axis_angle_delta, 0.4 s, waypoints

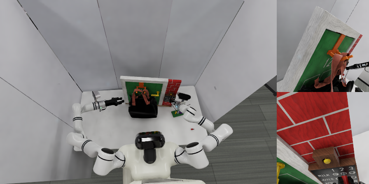R 460 -248 213, 66 12 -74, -17 -94 -30, 12. L 438 173 324, 32 -90 -30, -78 -43 45, 36. Camera -85 50 1371, 49 -1 -87, -6 -100 -2

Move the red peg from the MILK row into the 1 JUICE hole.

right position: -0.4 -0.1 -0.2; rotation: -0.17 -0.32 0.93 0.5; gripper: 0.0
left position: 0.0 0.0 0.0
